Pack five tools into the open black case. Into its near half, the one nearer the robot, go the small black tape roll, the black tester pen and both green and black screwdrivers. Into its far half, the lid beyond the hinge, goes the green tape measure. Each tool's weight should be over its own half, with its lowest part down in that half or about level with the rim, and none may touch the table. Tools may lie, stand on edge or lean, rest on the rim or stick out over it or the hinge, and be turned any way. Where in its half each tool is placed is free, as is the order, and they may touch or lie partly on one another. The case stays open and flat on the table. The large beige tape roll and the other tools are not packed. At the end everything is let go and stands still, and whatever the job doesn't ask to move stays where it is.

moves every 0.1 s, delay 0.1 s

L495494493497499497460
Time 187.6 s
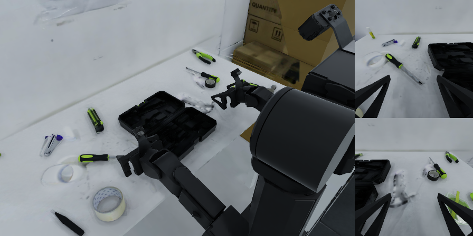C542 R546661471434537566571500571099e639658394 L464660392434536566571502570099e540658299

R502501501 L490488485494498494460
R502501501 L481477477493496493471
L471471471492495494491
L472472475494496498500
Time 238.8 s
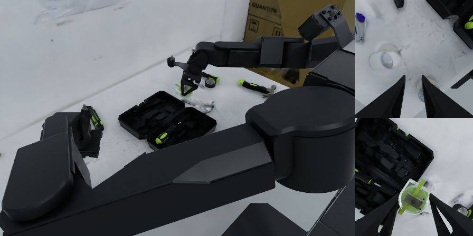C542 R508654464465594504511500599064e603606468 L439650377501596527600500498034e460573296

R462503487500489499490
R461504486500488500490
R463507485500488499490
R470514489500492499490
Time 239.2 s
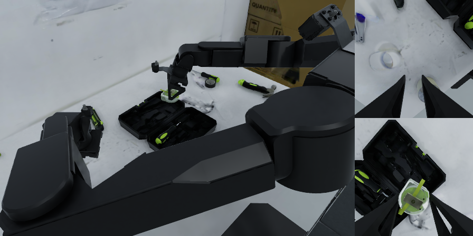C542 R493655458465594498492500600064e589604465 L439650377501596527600500498034e460573296

R476517492500495499490
R483519494500496498490
R488513497
R492510499
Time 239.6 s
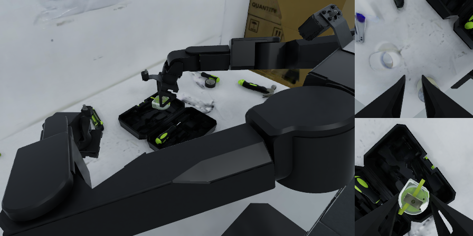C542 R486661455466594494484501599064e580603461 L439650377501596527600500498034e460573296

R495510499
R496512497
R496512494
R497512493
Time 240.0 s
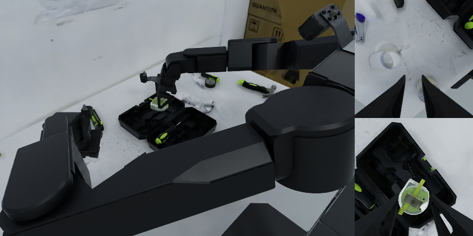C542 R484663456466594495485500599064e578603460 L439650377501596527600500498034e460573296

R498512494
R499514494
R500515493
R500514492
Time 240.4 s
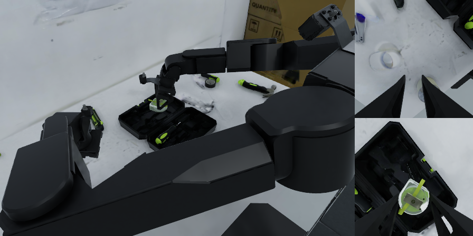C542 R483665456465594495485500599064e577603459 L439650377501596527600500498034e460573296

R500510492
R499507493
R499507492
R499507492
R499507492
R499507492
R499507492
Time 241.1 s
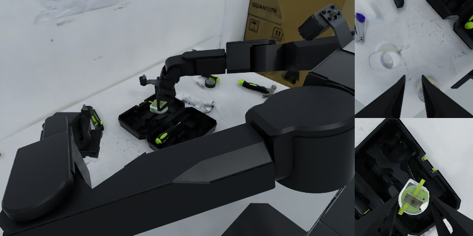C542 R483667456466594495485500599064e576604459 L439650377501596527600500498034e460573296

R500505493
R500502498
hold
hold
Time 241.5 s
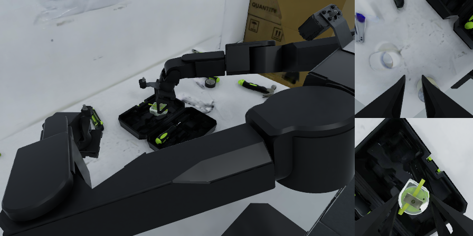C542 R483668454466594494484500599064e576604458 L439650377501596527600500498034e460573296

R500500500500500500514
R500500500500500500514
R500500500500500500513
hold
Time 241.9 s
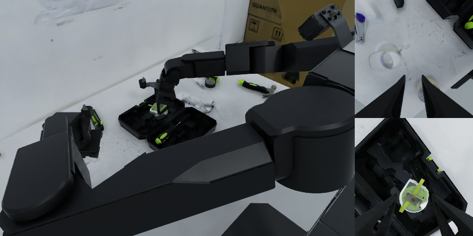C542 R483668454466594494484500599075e576604458 L439650377501596527600500498034e460573296

hold
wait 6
R500492500
R500484500
R503474505500504502500
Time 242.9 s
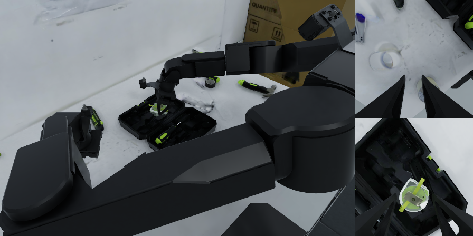C542 R484668454468594495484500599076e576604458 L439650377501596527600500498034e460573296

R506467509500507504500
R513470517499513506500
R518478521499518506500
R521486516499517506500
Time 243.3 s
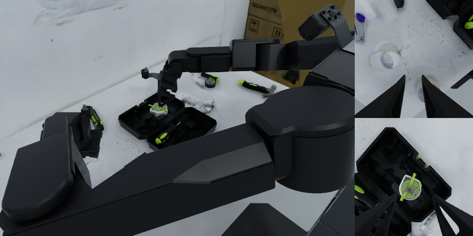C542 R486659458464593501499499600076e582604461 L439650377501596527600500498034e460573296

R523494512499516505500
R523494515501517504500
R522492518501518505500
R521493517501518505500
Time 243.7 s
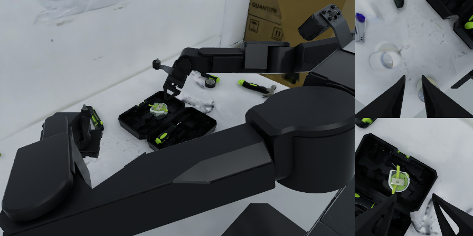C542 R494657465460591511526500597076e592609463 L439650377501596527600500498034e460573296

R523496517501518505500
R523496517501517505500
R524496518502518504500
R523496519502518504500e516513497
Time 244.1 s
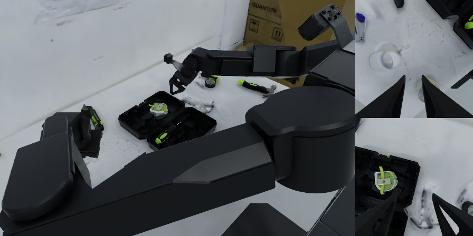C542 R503656472460588524550500586076e598613463 L439650377501596527600500498034e460573296

R522497518502518504500e515513496
R523499518501519504500
R524499519502518503500
R524498520503518503500
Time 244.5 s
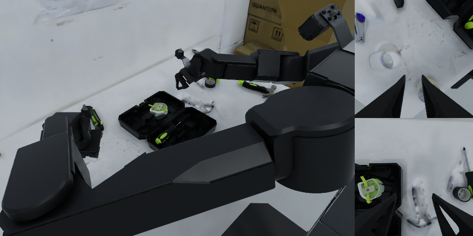C542 R510656479464585537571500570076e602618461 L439650377501596527600500498034e460573296

R525499520503519503500
R524500519503518503500
R523500519503518502500
R523501520503519502500
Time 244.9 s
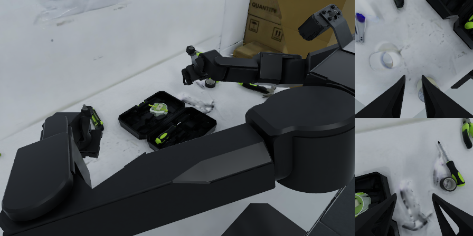C542 R519656486472582549587500549076e604620460 L439650377501596527600500498034e460573296

R522502520503519502500
R524506520503520501500
R523508518503519501500
R518508515502517500500
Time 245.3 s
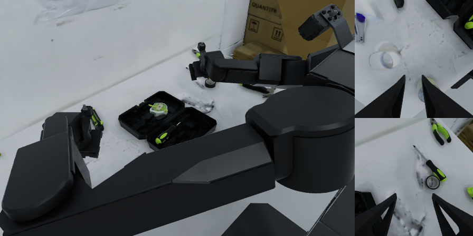C542 R528656494485579560597500523076e604621459 L439650377501596527600500498034e460573296

R516508513502515500500
R513507512502512500500e496514488
R508504507500507500500e498515488
R508511501497507501500
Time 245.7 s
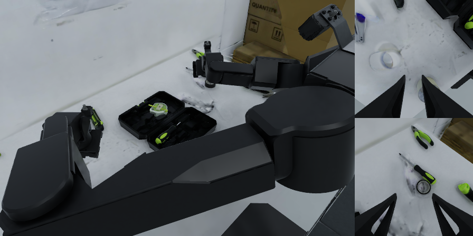C542 R534657500496575566600500506076e602624457 L439650377501596527600500498034e460573296

R508508504500507500500
R507505506500507500500
R507505506500507500500e496511489
R507503506501507501500e496513487
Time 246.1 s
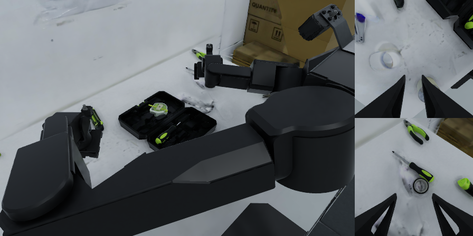C542 R536660501502575567600499498076e601627454 L439650377501596527600500498034e460573296

R506510501498507502500
R507509502499505500500
R505504503499503500500
R502502501e499505495
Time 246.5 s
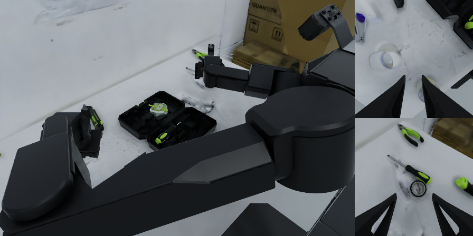C542 R538661502506574567600500491076e599630451 L439650377501596527600500498034e460573296

Re499505495
R501503499
R502503500
R502503500
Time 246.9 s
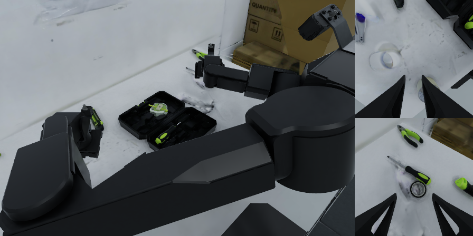C542 R538661503506574568600500491076e599631450 L439650377501596527600500498034e460573296

R502502500
R502503500
R502503500
R502503500
R502503500
R502503500
R501502499
hold
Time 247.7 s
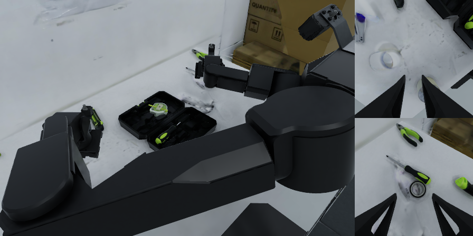C542 R538661503506574567600500491076e599631449 L439650377501596527600500498034e460573296

hold
hold
R505509504500501500512
R509518506500501500512
R509518503498501500507
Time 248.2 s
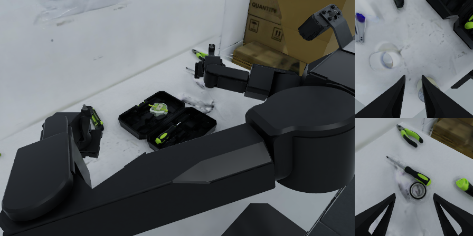C542 R539663504506574567600501491084e599632448 L439650377501596527600500498034e460573296

R505517502e500513485
R500511505e496512485
R502513503
R504513503
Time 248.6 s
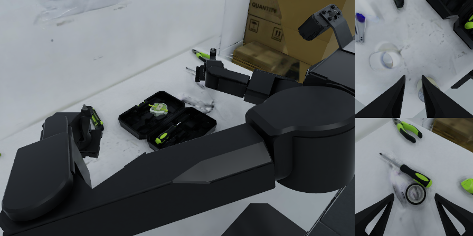C542 R540669506505574567600501491087e600637444 L439650377501596527600500498034e460573296

R503508503
R501506502
R498507501
R500508502
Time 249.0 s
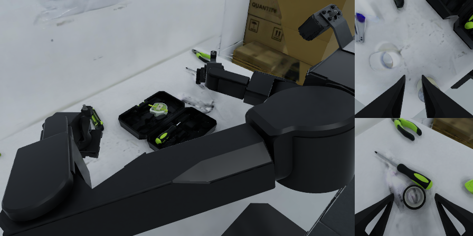C542 R541672507506574567600501490087e600638442 L439650377501596527600500498034e460573296

R501509501
R501508501
R500505500
R500502499
